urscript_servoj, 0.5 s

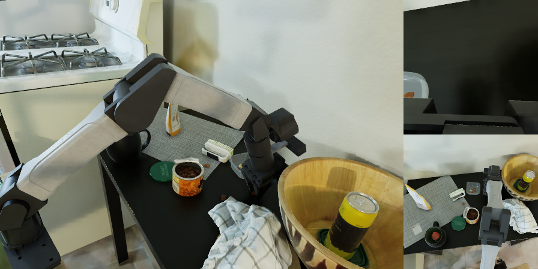R joints -25 143 116 -39 -2 -4, 488 -221 13, 39 -14 -91, -35 -94 0, 31. Camera 1 -464 503, 62 59 -52, 71 -70 6
servoj([-0.4305, 2.4927, 2.0306, -0.6869, -0.0340, -0.0680])
rq_move(150)

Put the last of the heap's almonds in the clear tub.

servoj([-0.4299, 2.4988, 2.0329, -0.6831, -0.0326, -0.0691])
rq_move(255)
